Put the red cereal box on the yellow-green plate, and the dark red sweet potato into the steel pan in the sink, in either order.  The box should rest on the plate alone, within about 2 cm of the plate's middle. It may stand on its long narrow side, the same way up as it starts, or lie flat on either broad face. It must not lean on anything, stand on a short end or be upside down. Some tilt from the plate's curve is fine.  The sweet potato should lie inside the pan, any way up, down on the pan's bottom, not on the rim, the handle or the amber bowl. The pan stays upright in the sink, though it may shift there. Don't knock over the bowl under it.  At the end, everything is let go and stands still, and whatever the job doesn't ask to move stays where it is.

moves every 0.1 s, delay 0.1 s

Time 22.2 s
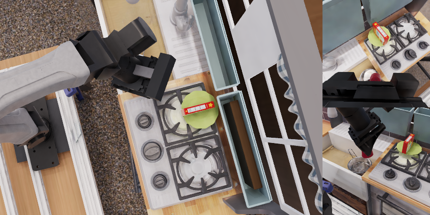C587 R486713285546588488474501404033

R493537521500487501500
R495541515499492501500
R498540509499496501500
R501533506
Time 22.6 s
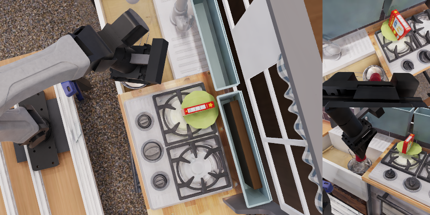C587 R484722289546588492484499401033

R503527504
R502524503
R501522502
R499521501
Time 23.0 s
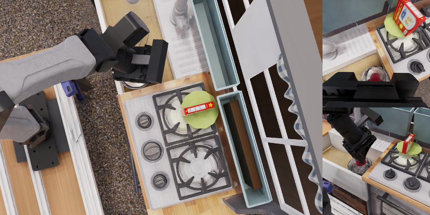C587 R485728290547588493484501401033

R498520500
R497519500
R497519499
R497519499
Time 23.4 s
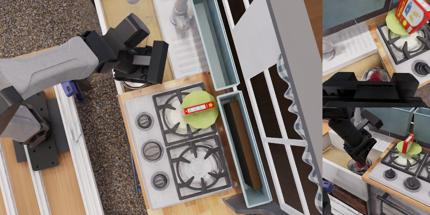C587 R485731291548588494484502401033

R496516498
R496513498
R496511498
R496511498
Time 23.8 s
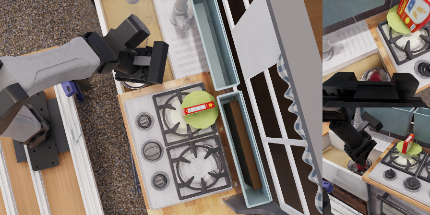C587 R486732291548587494484502401033

R495511497498499502500
R495509497498499502500
R496505498
hold
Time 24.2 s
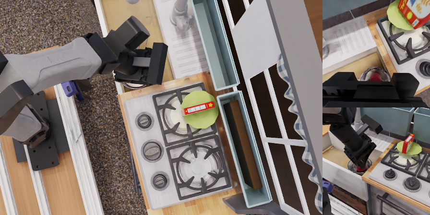C587 R484735290547588493485500401033

hold
hold
hold
hold
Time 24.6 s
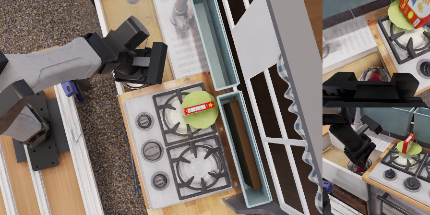C587 R484735290547588493485500401033

R500501500500500501520
R500500500500500500520
R500500500500500500514
hold
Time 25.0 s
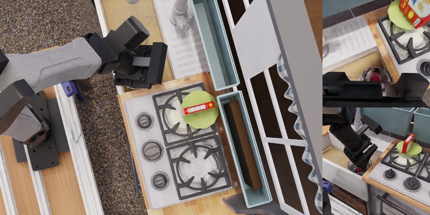C587 R484735290547588493485500401054

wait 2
R497488500
R494476501
R489457502
R488440504
R489436504
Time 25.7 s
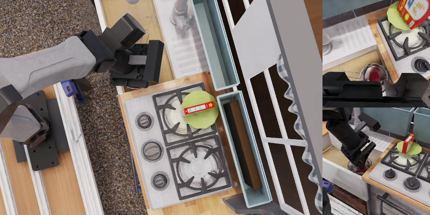C587 R481726291547588494488500401054

R487441500
R484456494497503502500
R484466490496504503500
R488478490496504502500
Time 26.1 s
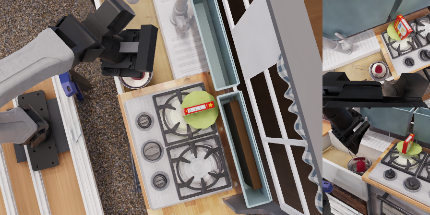C587 R479711294548588497489502401054

R493485491497504501500
R497490494499503500500
R501490496500503498500
R503489499501503497500
